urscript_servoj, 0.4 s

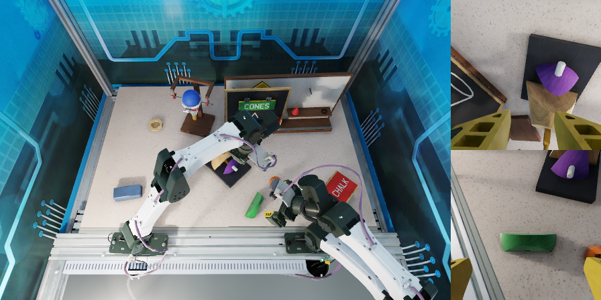R joints 34 21 22 -47 -19 -19, 116 -160 127, 35 65 -67, 88 -48 -1, 92. L joints -54 131 133 -83 -12 71, 287 -68 163, 25 0 -97, -77 60 -20, 36. Camera -158 -4 961, 50 0 -87, -1 -100 -1
servoj([0.5888, 0.3635, 0.3895, -0.8136, -0.3370, -0.3298]) # right
rq_move(3) # right
servoj([-0.9387, 2.2834, 2.3149, -1.4519, -0.2055, 1.2460]) # left
rq_move(157) # left

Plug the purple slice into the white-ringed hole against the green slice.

servoj([0.6211, 0.3676, 0.3578, -0.7519, -0.3008, -0.2927]) # right
rq_move(0) # right
servoj([-0.9572, 2.3634, 2.2273, -1.4642, -0.2540, 1.3461]) # left
rq_move(160) # left
